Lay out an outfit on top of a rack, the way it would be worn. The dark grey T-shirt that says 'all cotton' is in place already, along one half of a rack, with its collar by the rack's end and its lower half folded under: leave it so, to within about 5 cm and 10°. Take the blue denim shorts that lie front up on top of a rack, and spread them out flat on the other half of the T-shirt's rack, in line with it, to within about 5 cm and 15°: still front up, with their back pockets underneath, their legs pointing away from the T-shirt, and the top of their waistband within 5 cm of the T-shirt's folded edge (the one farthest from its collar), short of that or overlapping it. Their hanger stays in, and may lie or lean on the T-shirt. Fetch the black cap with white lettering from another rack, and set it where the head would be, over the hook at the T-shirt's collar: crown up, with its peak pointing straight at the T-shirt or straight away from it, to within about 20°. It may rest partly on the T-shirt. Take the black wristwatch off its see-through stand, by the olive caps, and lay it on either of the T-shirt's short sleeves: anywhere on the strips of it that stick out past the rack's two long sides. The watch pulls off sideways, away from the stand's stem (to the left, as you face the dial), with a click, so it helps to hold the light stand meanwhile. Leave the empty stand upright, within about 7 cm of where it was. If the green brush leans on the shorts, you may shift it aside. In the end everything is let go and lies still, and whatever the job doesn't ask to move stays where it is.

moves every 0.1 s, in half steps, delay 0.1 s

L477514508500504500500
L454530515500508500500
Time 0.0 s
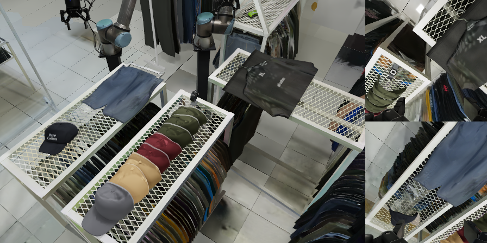C551 R348727596505587450600500510088 L553727614505586449600500509088

L414556529500514500500
L383576539500518500500
L354596550500524500500
L336608556500526500500
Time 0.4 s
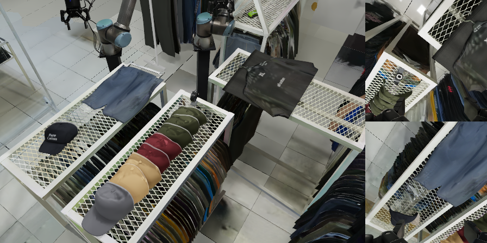C551 R348727596505587450600500510088 L542734617502586449600500503088

L327616560500528500500
L322620561500530500500
L318622564500530500500
L316622563500530500500
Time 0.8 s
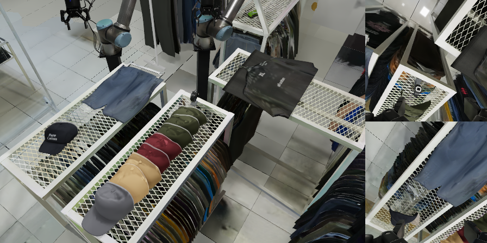C551 R348727596505587450600500510088 L518749625495587450599500490088

L315622565500530500500
L315622565498530499500
L315622565498530499500
L314622566498530499500
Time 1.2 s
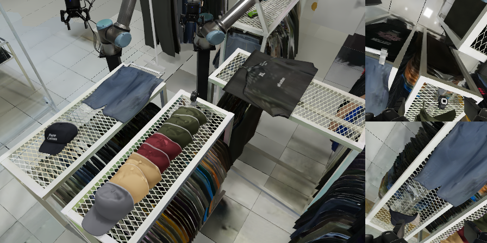C551 R348727596505587450600500510088 L498762632490587451598500479088

L314622566500532500500
L314624566500532500500
L314624566500532500500
L316624567500530500500
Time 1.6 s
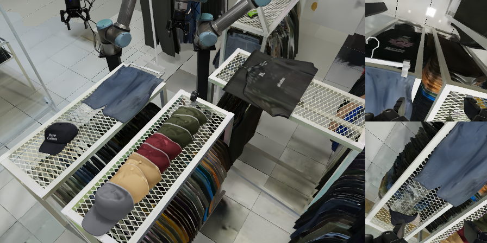C551 R348727596505587450600500510088 L476777639483586453594500466088

L321626568500528500500
L325628568500528500500
L348634567500522500500
L371640569500518500500
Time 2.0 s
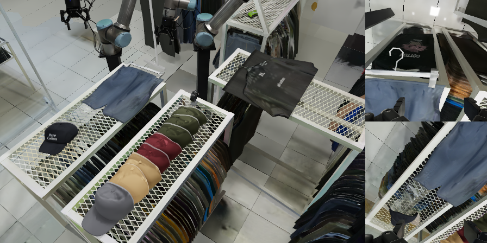C551 R348727596505587450600500510088 L452794648477586455589500454088

L401642568500512500500
L425642566500508500500
L446628559
L459616551
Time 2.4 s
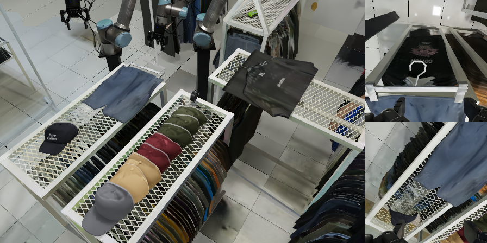C551 R348727596505587450600500510088 L442809655475586456587500451088

L475582536
L484554523
L493530512
L496514507
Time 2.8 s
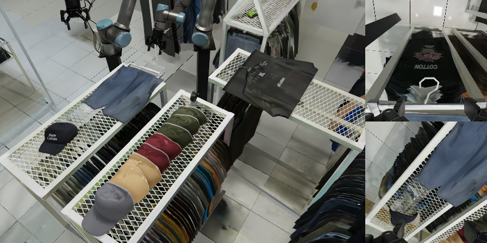C551 R348727596505587450600500510088 L439818660475586456587500450088

L498506503
hold
hold
hold
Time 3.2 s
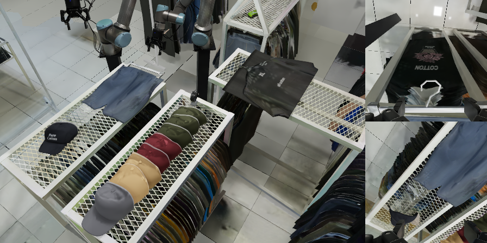C551 R348727596505587450600500510088 L438819660475586456587500450088

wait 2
L498518496
L494538494
L492556491
L491570488
L488574484
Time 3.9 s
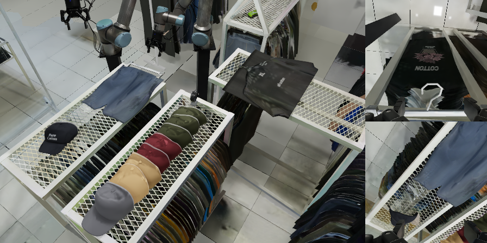C551 R348727596505587450600500510088 L437823659475586456587500450088

L488574481
L488568477
L487564474
L490548481501500498460
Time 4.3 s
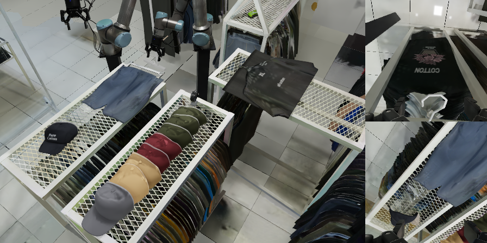C551 R348727596505587450600500510088 L436833657475586456587500450088

L493532484500500500460
L495518493500500500460
L496510495
L498504496500500500460
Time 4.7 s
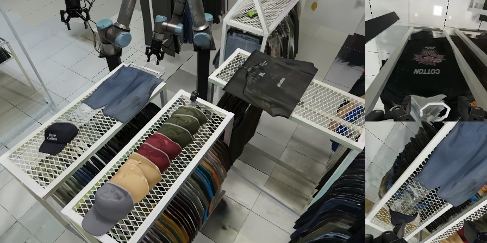C551 R348727596505587450600500510088 L435836655475586456587499450052

L498502499500500500460
L498500499500500500460
L500500500500500500460
L500500500500500500460
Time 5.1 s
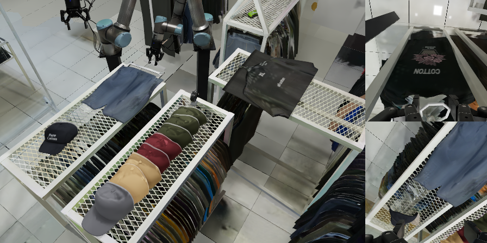C551 R348727596505587450600500510088 L435836655475586456587499450048

hold
L509476492500504500490
L522452482500506500490
L532424472500510500490
L540402463502512501490
L540384454502514501490
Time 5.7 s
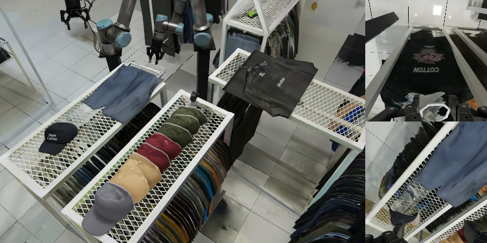C551 R348727596505587450600500510088 L437830653474586457585499448048

L541374445500516500490
L532362436500516500490
L524352426500514500490
L518344420500514500490
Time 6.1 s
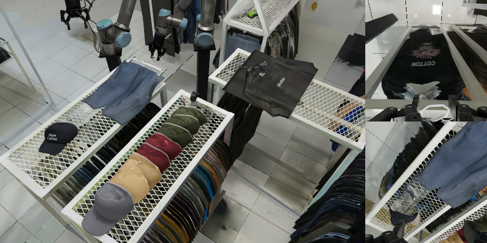C551 R348727596505587450600500510088 L442813645472587459581499442048

L512340415499512502490
L507338412499512502490
L502336409499510502490
L495336407499508502490
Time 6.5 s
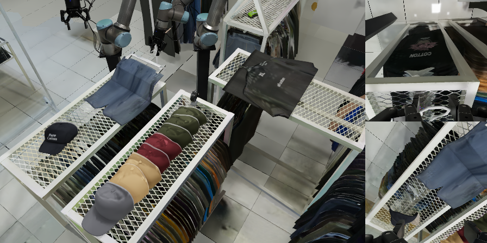C551 R348727596505587450600500510088 L443794634469587461578499438048

L489338406498508503490
L483340405498506503490
L478342402496504502490
L473344402496504502490
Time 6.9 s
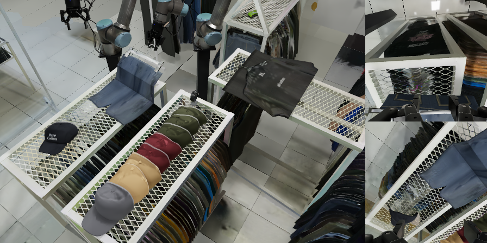C551 R348727596505587450600500510088 L441777625468586461577500436048

L471348402
L472366412496502502490
L475384423
L482418446
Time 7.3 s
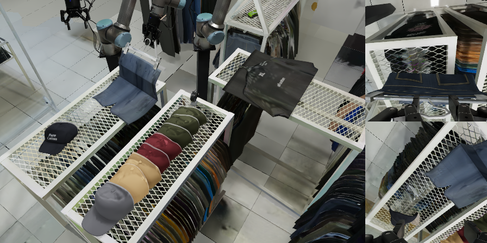C551 R348727596505587450600500510088 L437760613466585460576499435047

L489448466
L495470481
L498486492
L500492496
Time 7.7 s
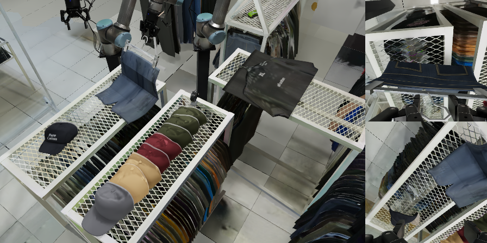C551 R348727596505587450600500510088 L436754609466585460576499435046

hold
hold
hold
hold
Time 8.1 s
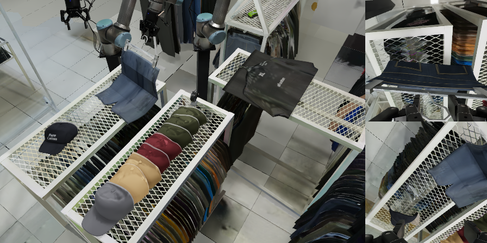C551 R348727596505587450600500510088 L436753609466585460576499435046

hold
hold
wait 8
R518506501511508493500
R535510504521516484500
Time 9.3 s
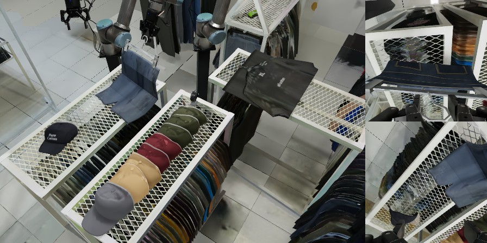C551 R348727596505587451600500509088 L436754609466585460576499435045

R568520507540532470489
R594526510555544456489
R620534511570556446481
R637536514581564438481
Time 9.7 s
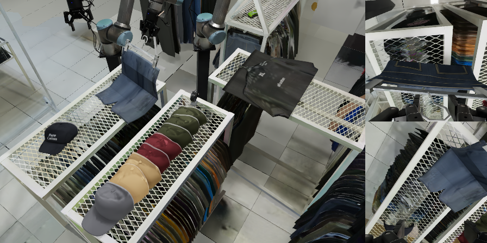C551 R359730597514594468598482490080 L436754609466585459576499435045

R650538517588568435477
R654540517592570433483
R659538515595572430478
R659538515595572430482
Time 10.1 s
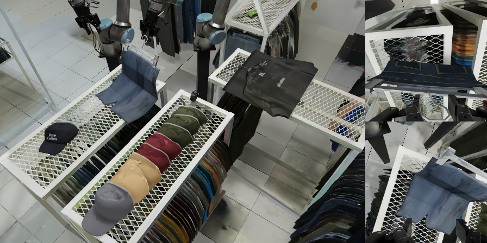C551 R374734599533594493585467459064 L436753609466585459576499435045

R662536515596574428478
R660534514596574428483
R661534512596574428479
R660534511596572428483
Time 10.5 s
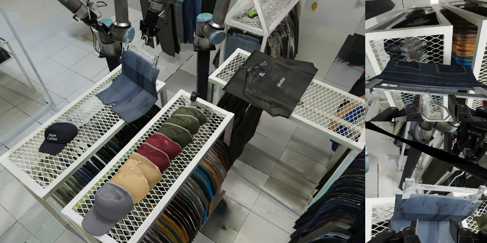C551 R394739601561578513556469423047 L436754609466585459576499435045

R655550511583562439484
R648564511569552448488
R626574513548536465492
R608580513531522478500
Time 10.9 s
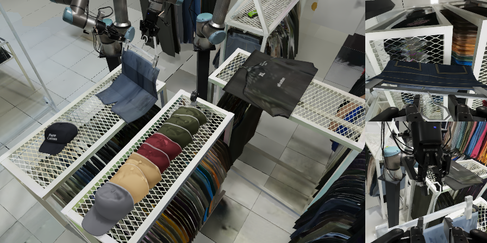C551 R412745602582555517529487405032 L436754609466585459576499435045

R575562511516512488500
R548544509507506495500
R527524506
R512512503
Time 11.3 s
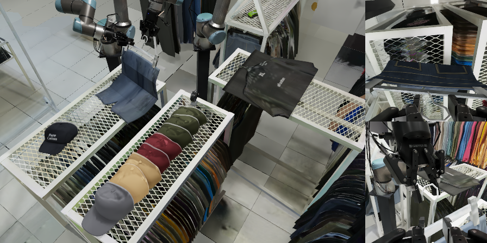C551 R421752603585549517523492403031 L436754609466585459576499435045

R506506501
hold
hold
hold
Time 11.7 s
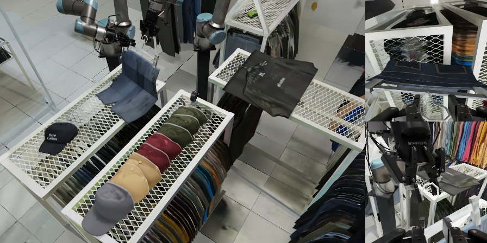C551 R422753603585549516523492403031 L436754609466585459576499435045

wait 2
R517506503
R535516504
R549524507
R558528508
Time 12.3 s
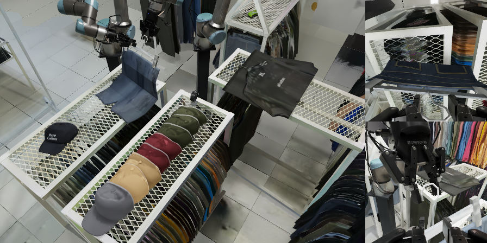C551 R424754604585549516523492403031 L436754609466585459576499435045

R558530508
R557530510
R552528509
R548528509
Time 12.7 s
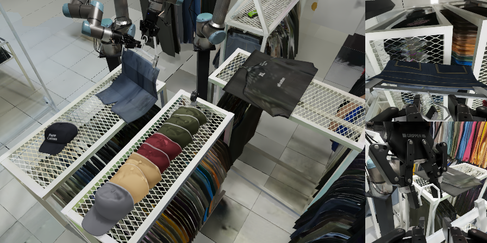C551 R431758605585550516523492403031 L436754609466585459576499435045

R537522508503500499470
R525516505503500499470
R517510503503500499470
R508506502
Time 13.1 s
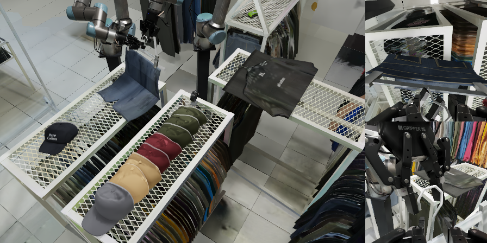C551 R435760605585549516523493403016 L436754609466585460576500435036

R505504503500500500478 L500500500500500500461
R502504501500500500492 L500500500500500500467
L500500500500500500480
L500500500500500500485
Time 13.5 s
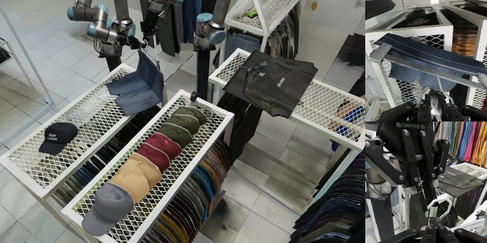C551 R436760606585549516523493403000 L436754609466585460576500435015

L500500500500500500485
L500500500500500500485
R478486494
R455474490
R431466500488488505514
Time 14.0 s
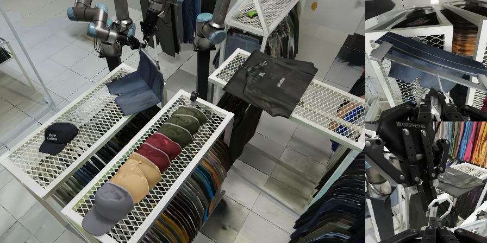C551 R435760605586549517523493403000 L436754609466585460576500435014

R414462509475476511506
R408466532453452522517
R404472551435434529517
R401476568417416536523
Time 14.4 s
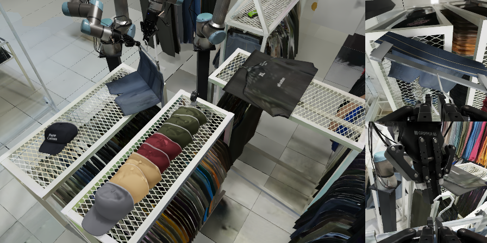C551 R424756608578558521540479411011 L436754609466585460576500435014

R397480579408404540520
R404484583402398543529
R410488584398394545524
R446504582397394547524
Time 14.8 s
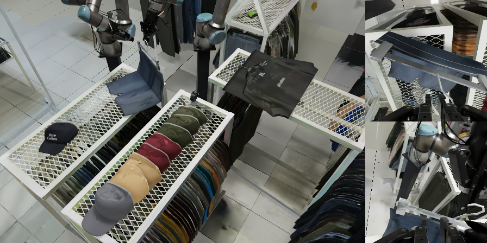C551 R413754617560577522571461441030 L436754609466585460576500435014

R479518580395394546518
R513532579397394547518
R535540575395394546512
R544540569403400541514
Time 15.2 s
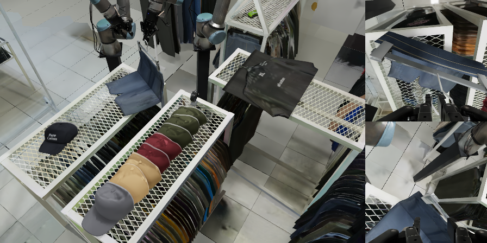C551 R411757627536593506593464497048 L436754609466585460576500435014

R547538564409408538510
R541532553425424531510
R535526543438438527507
R524516530458458517505
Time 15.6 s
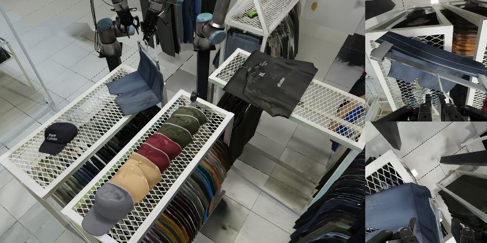C551 R417762634524596483590485541059 L436754609466585460576500435014

R515510518472474512500
R507504511485486505500
R504502505494494503500
R501500503
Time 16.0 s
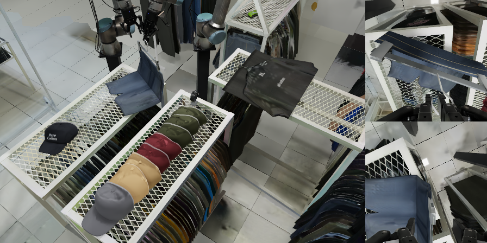C551 R419763636522594475586494551061 L436754609466585460576500435014

hold
hold
hold
hold
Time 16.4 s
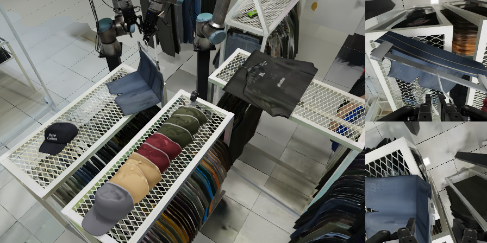C551 R419763637521594474585495552061 L436754609466585460576500435014

hold
R504522493500500500489
R510544487498500499489
R514564483498500499481
R518578480500498500481
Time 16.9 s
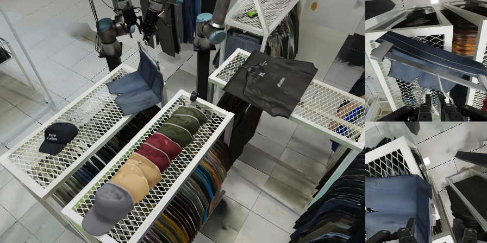C551 R420767635521594474585495552052 L436754609466585460576500435014

R518578480500498500481
R518576480500500500487
R513558485500500500460
R509540489500500500460
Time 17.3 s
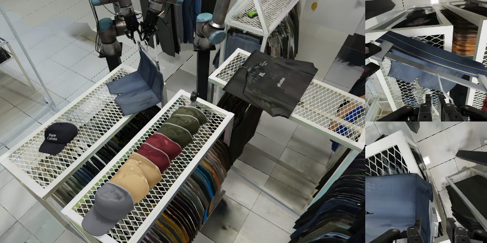C551 R421775633522594474585495552039 L436754609466585460576500435014

R506524494500500500461
R504514498500500500464
R503508499500500500472
R500504500500500500486
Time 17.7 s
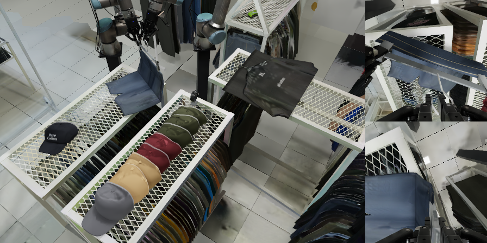C551 R422777632522594474585495552008 L436754609466585460576500435014

R500504500500500500492
R500502500502500501492
R499502502502500501492
hold
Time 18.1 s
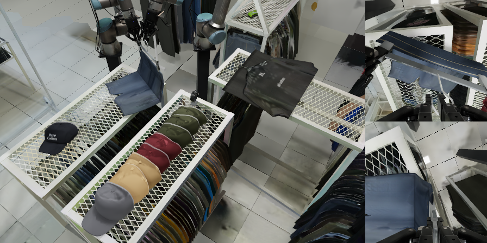C551 R422778632522594474585495552008 L436754609466585460576500435014

hold
hold
hold
L500500500500500500520
L500500500500500500520
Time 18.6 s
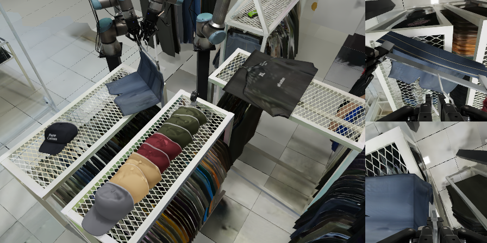C551 R422778632522594474585495552008 L436754609466585460576500435014

L500500500500500500520
L500500500500500500520
L500500500500500500512
hold
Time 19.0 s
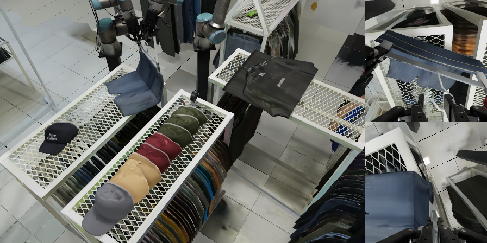C551 R422778633521594474585495552008 L436754609466585460576500435033

hold
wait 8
L511482513500500500508
L522466526500500500508
L529458521500520493512
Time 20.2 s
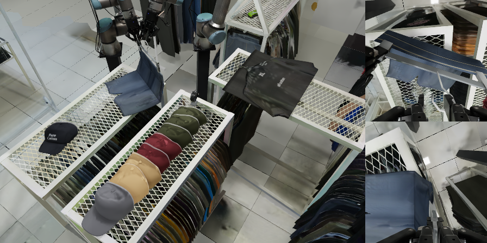C551 R422778633521594474585495552008 L437753610466585460576500435033

L531454513499538486512
L528464491499570474506
L526472471499594465505
L522478453500620456500
